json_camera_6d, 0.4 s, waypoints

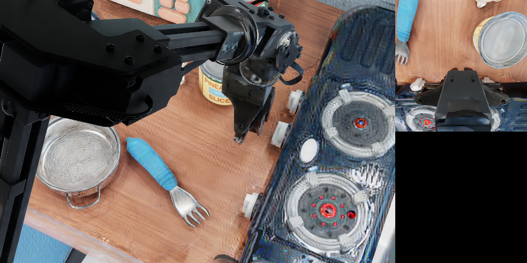R 62 -14 717, -1 47 88, 42 -80 43, 10. Camera 666, 0 -47 -88
{"arm": {"position": [0.062, -0.014, 0.717], "rotation": [-0.909, -0.372, 0.189, 0.417, -0.802, 0.428], "gripper": 0.010}}

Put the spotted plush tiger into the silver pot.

{"arm": {"position": [0.037, -0.051, 0.691], "rotation": [-0.880, -0.421, 0.223, 0.473, -0.823, 0.315], "gripper": 0.052}}
